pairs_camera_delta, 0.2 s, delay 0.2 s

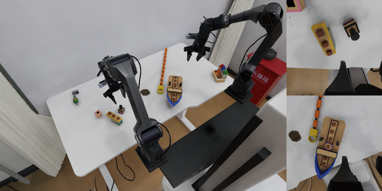R 289 -214 1048, -9 56 82, 99 -2 13, 51. L -135 20 1019, 24 79 56, 75 -52 41, 58. Camera 932, 0 -64 -77

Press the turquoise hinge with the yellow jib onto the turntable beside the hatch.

R: position x=+15 y=-3 z=-10 rotation rx=-1.0 ry=-0.6 rz=-1.5 grip=+1 | L: position x=-31 y=+52 z=+15 rotation rx=-4.9 ry=-3.0 rz=-10.5 grip=-1
